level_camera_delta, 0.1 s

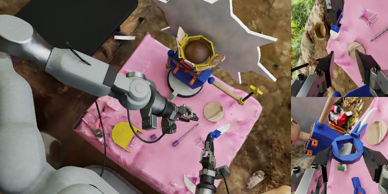R 238 1119 138, 18 29 94, 36 87 -34, 46. L 164 1052 201, 67 73 -8, -74 68 0, 31. Camera 1275, 0 97 26, 100 0 0

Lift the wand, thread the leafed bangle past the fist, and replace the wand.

R520502502496507504454 L505500507496494498499
